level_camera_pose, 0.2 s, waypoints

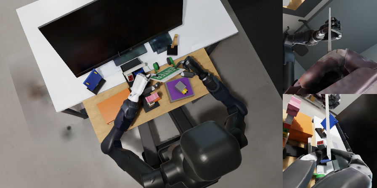R 174 1190 370, -97 23 -7, -19 -56 80, 4, tips 15 102 167, 16 125 181, 0 92 117, -19 97 120, -36 104 117. L 80 1133 300, 94 11 32, -19 -61 77, 28, tips -3 94 163, -2 142 175, 10 97 113, 24 100 112, 41 104 109. Camera 1456, 0 98 20, 100 0 0
R544797343403523493481444580004t500500500i500500500m500500500r500500500l500500500 L520783325594511532481439577028t500500500i500500500m500500500r500500500l500500500

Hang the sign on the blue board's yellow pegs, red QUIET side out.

R544797343403523493481444580000 L520783325594511532481439577000t501506497i501491497
